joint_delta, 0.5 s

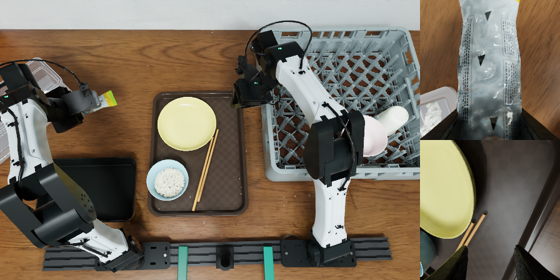R joints 17 129 113 -70 -28 4, 414 -46 110, -7 47 -88, 22 -85 -47, 35. L joints 28 103 84 -53 19 93, 381 401 154, 43 -13 -89, -85 -40 -35, 35. Camera 9 46 907, 35 -1 -94, -1 -100 0

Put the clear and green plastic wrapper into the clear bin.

R547657689458465481501 L613609764435313491493
